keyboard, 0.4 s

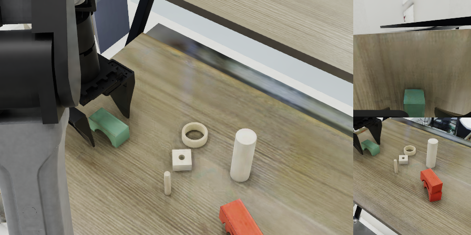R -106 588 489, 1 100 -2, 64 1 76, 73. Camera 610, 0 76 65, 100 0 0

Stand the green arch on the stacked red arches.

> x45
